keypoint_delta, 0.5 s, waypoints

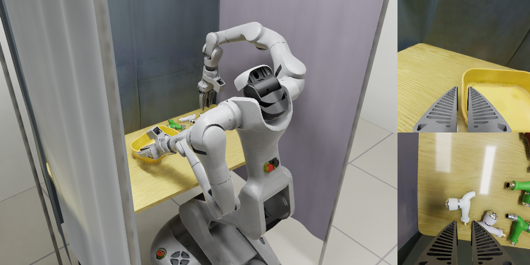R 35 1152 1934, -10 99 12, -73 1 -69, 32. L -268 1170 1551, -65 56 51, 57 -9 82, 22. Camera 1235, 0 56 83, 100 0 0

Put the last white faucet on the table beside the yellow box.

R496469498501500502494499496 L517474489494486507489487499
